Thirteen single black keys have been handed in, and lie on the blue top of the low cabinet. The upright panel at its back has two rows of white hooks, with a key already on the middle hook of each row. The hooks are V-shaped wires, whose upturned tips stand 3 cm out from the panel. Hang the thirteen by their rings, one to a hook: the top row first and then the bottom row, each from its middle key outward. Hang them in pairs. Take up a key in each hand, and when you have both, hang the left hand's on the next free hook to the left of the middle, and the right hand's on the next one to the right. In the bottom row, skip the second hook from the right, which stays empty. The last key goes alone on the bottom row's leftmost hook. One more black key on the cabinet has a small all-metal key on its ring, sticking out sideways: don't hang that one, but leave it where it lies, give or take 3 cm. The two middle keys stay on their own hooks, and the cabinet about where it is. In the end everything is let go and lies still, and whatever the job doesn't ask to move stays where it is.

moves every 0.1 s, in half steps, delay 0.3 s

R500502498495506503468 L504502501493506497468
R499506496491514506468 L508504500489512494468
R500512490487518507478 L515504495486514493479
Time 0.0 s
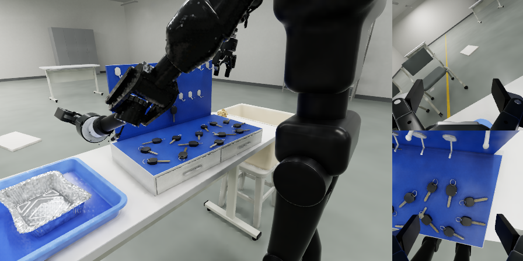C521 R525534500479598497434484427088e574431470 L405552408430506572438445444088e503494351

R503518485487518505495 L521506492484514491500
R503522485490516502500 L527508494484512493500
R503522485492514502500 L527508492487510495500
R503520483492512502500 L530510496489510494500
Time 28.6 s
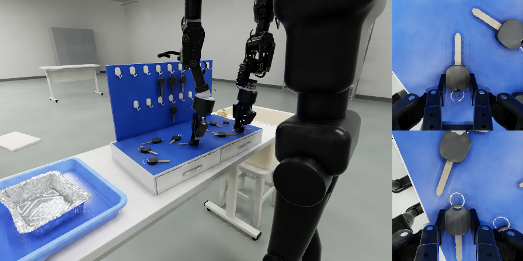C521 R539581460478597491534499406033e567460477 L498582426481598494521498402033e498453404

R495480505501514526490 L491480504521476502490
R495480505499514527490e540508526 L489480504523472501490
R489480508501514524490e537510523 L487480505522472499490
R487482509498516521490 L485480505522474499490
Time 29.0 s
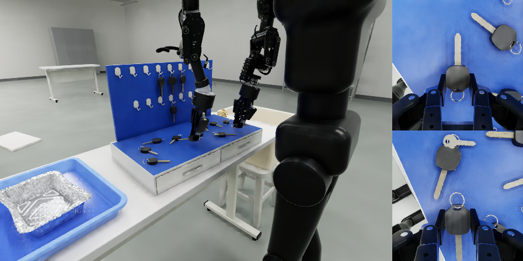C521 R537575461464593495528505404033e571458480 L498577428481598502531508405033e494449400

R485482507498512521490 L485480505520476500490
R486480509500512518490 L484480503518476498490
R487482509499510516490 L483480506516478499490
R484482511499510516490 L483480506516480499490
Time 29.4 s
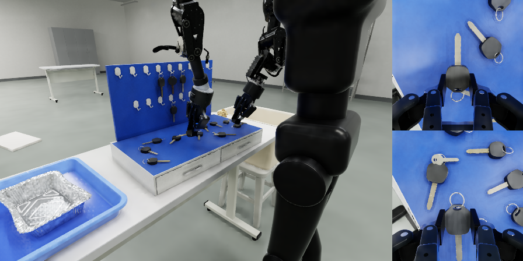C521 R535570464448586499517509402033e577459484 L496574429479597515547523415033e488446392

R484482511499510515490 L483480508516480497490
R484482510499508515490 L483482506514480497490
R482480510499508515490 L483482508514482497490
R484482510499508515490e533510514 L485482507514482497490
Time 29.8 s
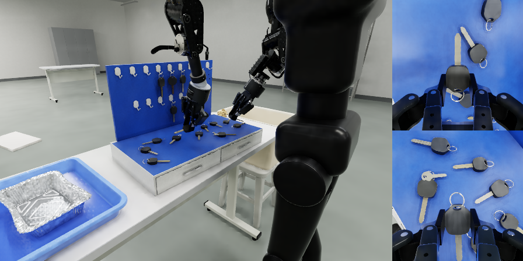C521 R532566467439579503508511401033e581460485 L493570431478595523559532426033e484445385

R482480510499508515490e538512515 L483480508516482497490
R486482513499510513490 L485480507515484495490
R484482511499508513490 L483482506513484495490
R482482510499506513490 L481480508512484498490
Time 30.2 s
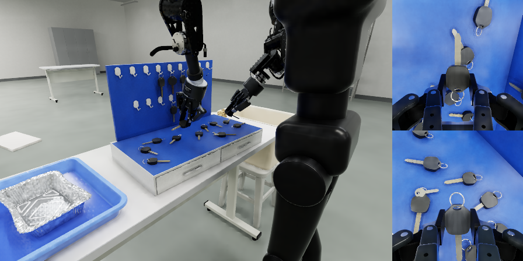C521 R529562469431572507502511401033e585462487 L490566434476592530568538438033e482445379

R480480512499506513490e537512509 L483480508512484498490
R480480514500508512490e543516512 L484480510514484497490
R485482515500510510490 L483482508513484495490
R484482511498508511490 L483482508513484495490
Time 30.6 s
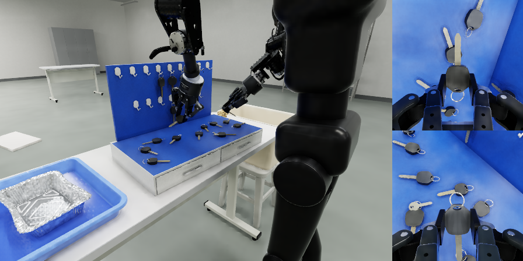C521 R525558471425566509497510401033e589463488 L486562435475590535576541449033e480445374

R482480510499506513490 L483480508513484495490
R480480512500506512490e532516506 L483480508511486496490
R480480514500506510490e538520504 L483480508511486496490
R485482515498508511490 L483480508514486497490e496508472
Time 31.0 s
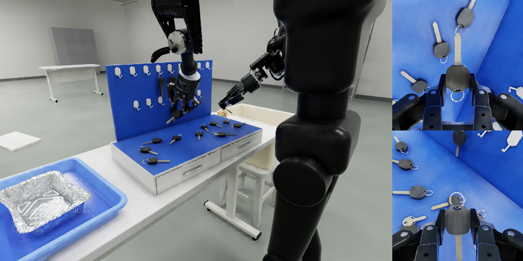C521 R522554474421560513490509401033e595466490 L483558438473587541582543462033e480446369

R482482512498506511490 L483482506513486495490e498510470
R482482512500506510490 L482484504511484496490
R480480514500508512490e525518501 L481482506511484496490
R482480512500506510490e531524500 L485480507513486495490
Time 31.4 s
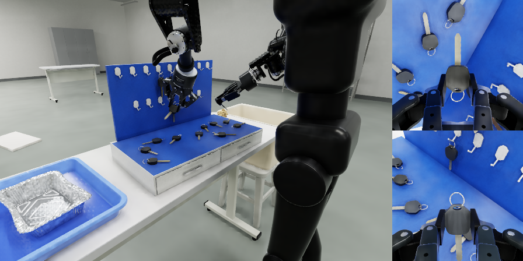C521 R519550477418554516485508401033e600468490 L480554440472584546586544474033e479446365

R485482515500508510490 L483480506513486495490
R482480514500506510490 L483482506511486496490
R482482512498506511490 L483480506511486496490
R482480510498506511490e520522498 L483480508513486495490
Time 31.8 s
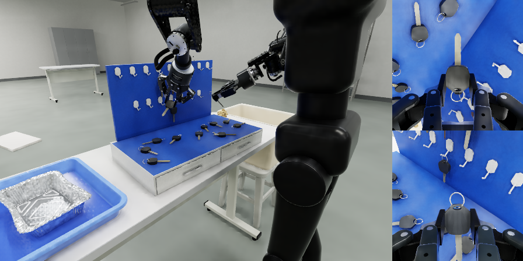C521 R516545480415548521480507402033e603471490 L477550442469581551589543487033e479447361

R482480510500506510490e524526497 L483480506513486495490e501514475
R484482513500506510490 L483482506513486493490e501514473
R484482513500506510490 L482486500513486493490
R482480512500506512490 L482484502513486495490
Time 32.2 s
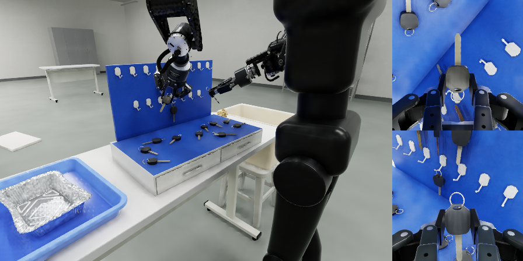C521 R513541482412541524476505403033e605474490 L473545444467577555591540499033e479448358

R479480508500506512490e515528495 L480480504513484495490
R481480508500506510490e519532494 L483480506515484493490
R484482511500506510490 L485480505515486493490
R484480513502506510490 L482482504515486493490
